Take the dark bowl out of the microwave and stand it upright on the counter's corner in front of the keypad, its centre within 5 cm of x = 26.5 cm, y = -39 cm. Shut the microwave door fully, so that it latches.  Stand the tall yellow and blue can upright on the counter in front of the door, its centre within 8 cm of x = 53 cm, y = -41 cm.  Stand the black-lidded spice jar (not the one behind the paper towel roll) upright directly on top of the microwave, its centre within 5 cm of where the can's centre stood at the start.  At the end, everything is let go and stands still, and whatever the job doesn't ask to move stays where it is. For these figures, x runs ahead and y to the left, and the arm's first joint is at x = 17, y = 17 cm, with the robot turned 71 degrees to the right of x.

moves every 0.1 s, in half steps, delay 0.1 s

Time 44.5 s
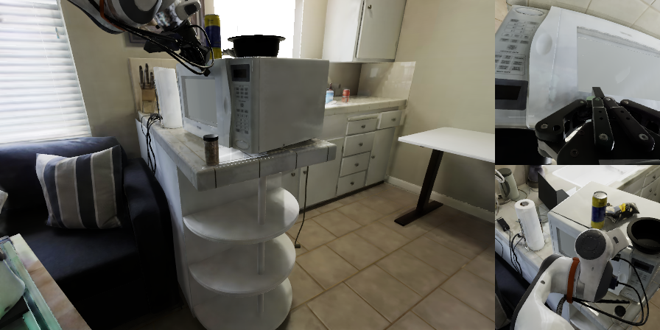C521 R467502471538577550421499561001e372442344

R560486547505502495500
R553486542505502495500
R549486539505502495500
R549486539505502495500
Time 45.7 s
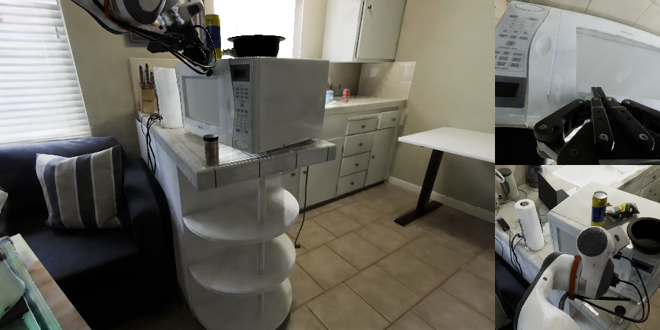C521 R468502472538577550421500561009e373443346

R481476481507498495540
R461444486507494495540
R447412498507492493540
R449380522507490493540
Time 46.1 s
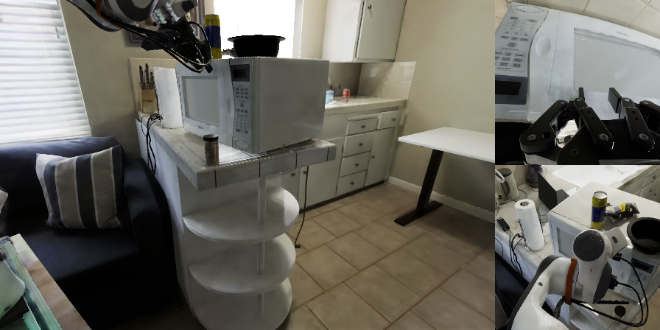C521 R465498470539575553420499560047e371442342

R456362539505488495536
R468352554503490495527
R480348566504490497517
R485350573504490497508
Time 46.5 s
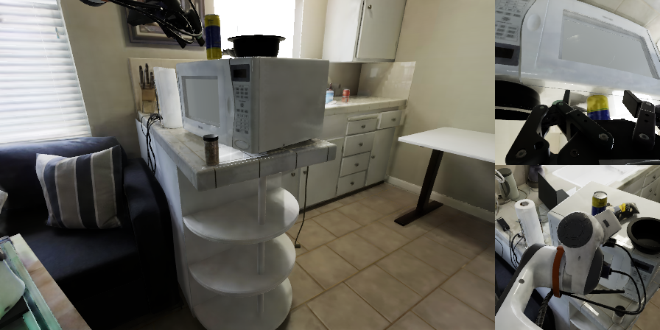C521 R457479473539572557417500556085e367442338

R488352581504488499500
R497396569502490500500
R505440558500492502500
R509478545498494502500
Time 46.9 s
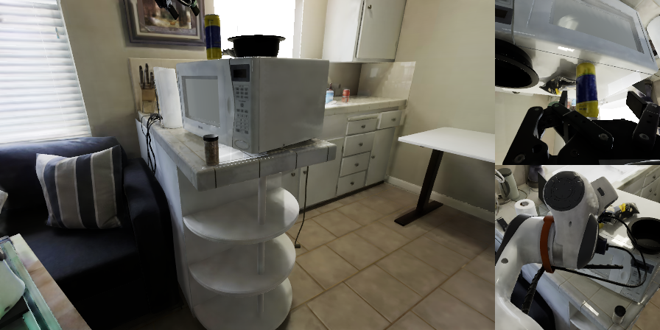C521 R453459479539570560416500554088e369442340

R510492537498494502500
R507494531
R504492528
R503488522
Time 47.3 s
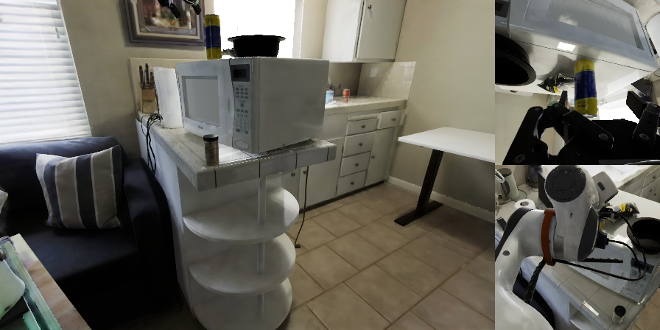C521 R454459482538571560415500553088e370442343

R502488516
R501488508
R500492502
R500496498
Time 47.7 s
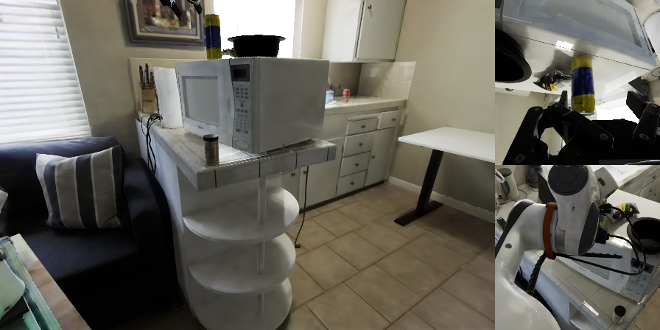C521 R455457485536571560414500552088e372442346

R499500496
R499502496
R499502496
R499502496
R499502496
R499502496
R499502496
R499502496
R499502496
R497502496
R497502496
R497502496
hold
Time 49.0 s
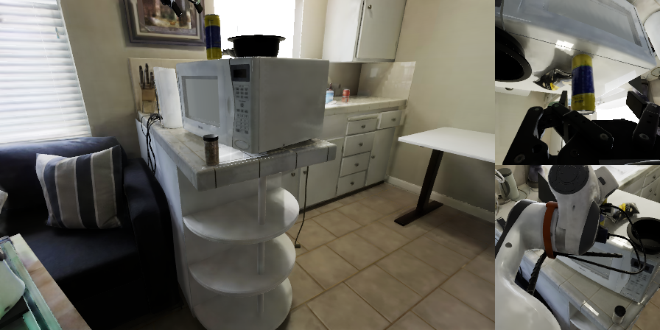C521 R455457485536571560414500552088e372442346

hold
hold
hold
hold
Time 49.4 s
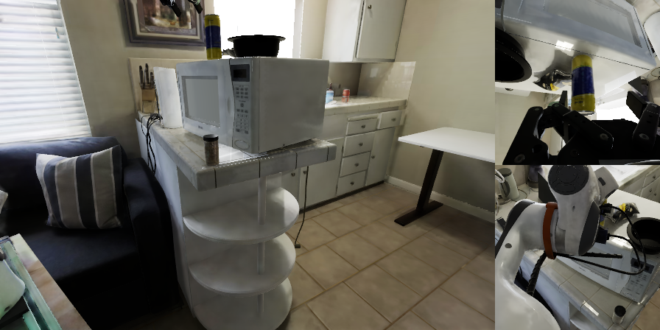C521 R455457484536571560414500552088e372442346

hold
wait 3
R521506519
R538512537500502498500
R555518556
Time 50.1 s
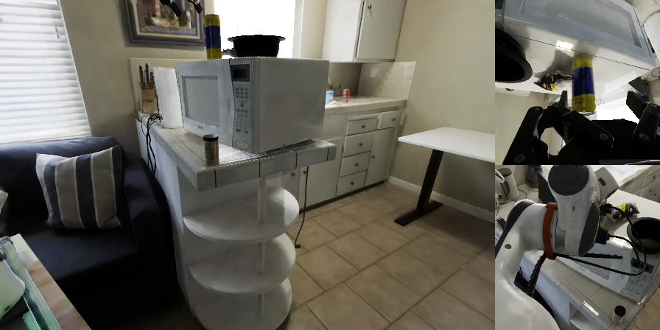C521 R455458484536571560415500552088e372443346

R568518574502504498500
R570514584
R566510583
R557504576
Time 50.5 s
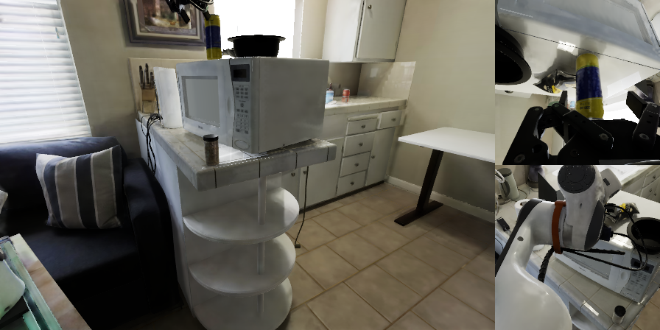C521 R461462490537572559415500553088e376444353

R544496558
R538494551
R533492543
R533494541
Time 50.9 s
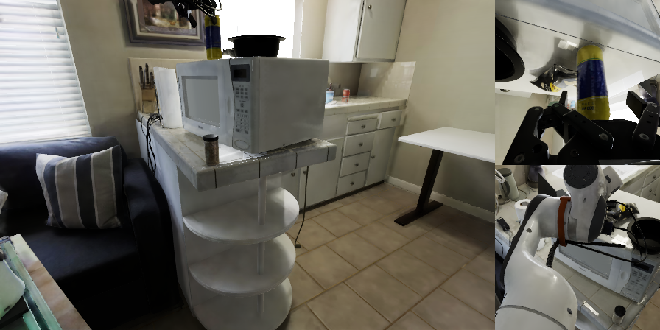C521 R465463496537572559415500553088e379446359

R530496538
R530498538
R530498536
R530498534
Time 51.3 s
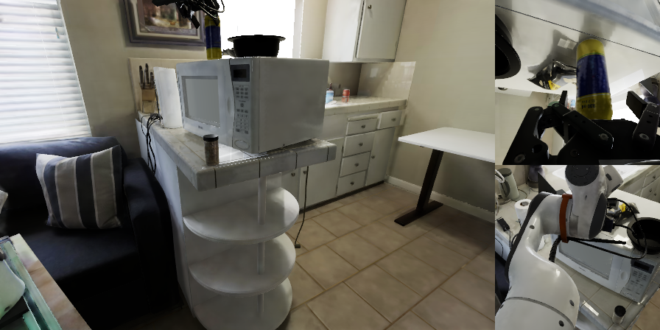C521 R467464499538571559415500553088e381447362

R527498532
R524498527
R522498521
R519496517
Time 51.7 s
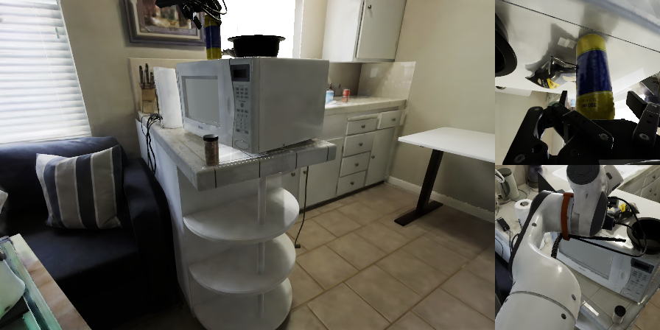C521 R469464502538571559415500553088e382448365

R518496513
R516496514
R516498512
R516500512
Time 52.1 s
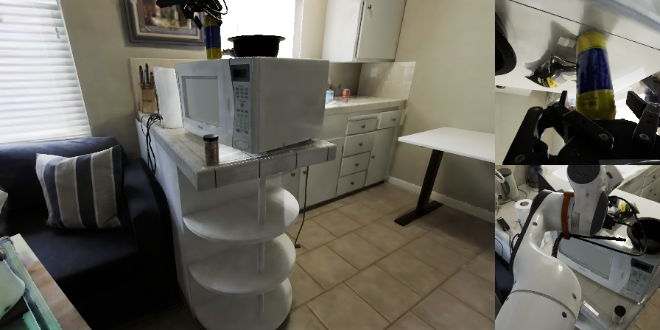C521 R469464502538571560416500554088e383448366

R511500508
R505500505
hold
R494500499
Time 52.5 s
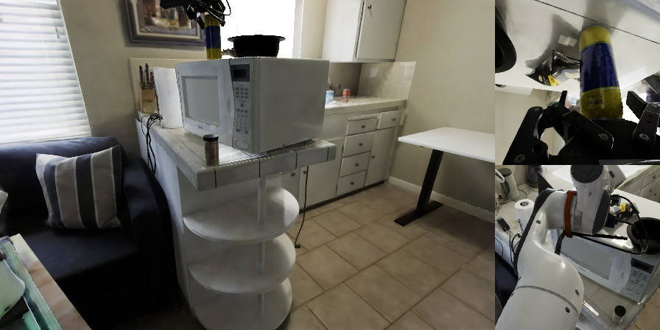C521 R472464504538570560416500554088e384449367

R493500497
R495500497
R497500496
R497500496
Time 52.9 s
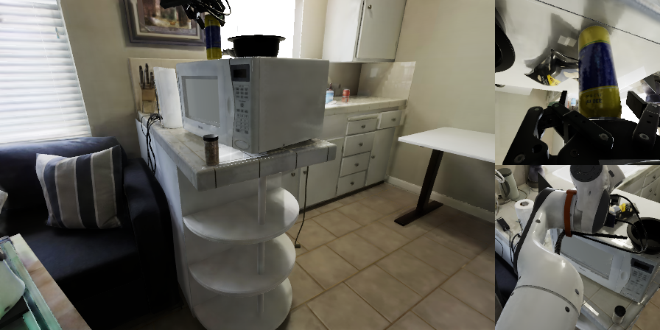C521 R471463504538570560416500554088e384449368

R497500496
R497500496
R497500496
R497500496
R497500496
R497500496
R497500496
R497500496
R497502496
hold
hold
R500504498
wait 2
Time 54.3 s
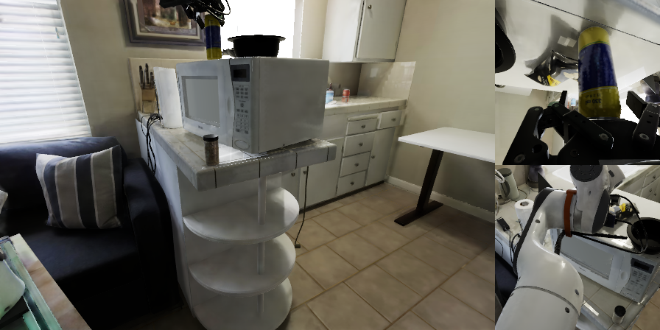C521 R471464504538571560415500553088e384449367

hold
hold
hold
R500498500500500500460
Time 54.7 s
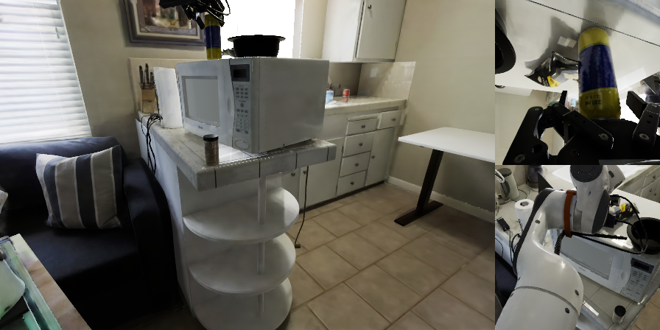C521 R471464504538571560415500553088e384449367

R500498502500500500460
R500498502500500500460
R500500502500500500460
R500500502500500500460
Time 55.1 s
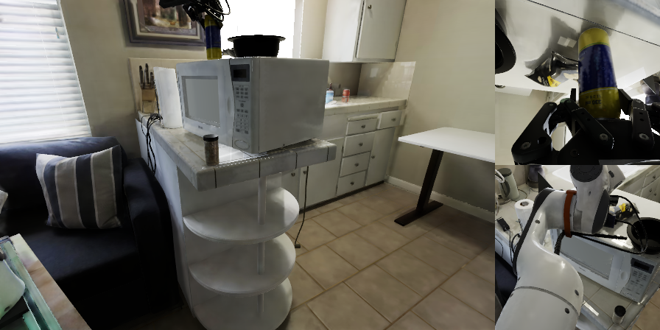C521 R471464504538571560415500553061e384449367

R502500502500500500460
R502500502500500500460
R502500502500500500460
hold
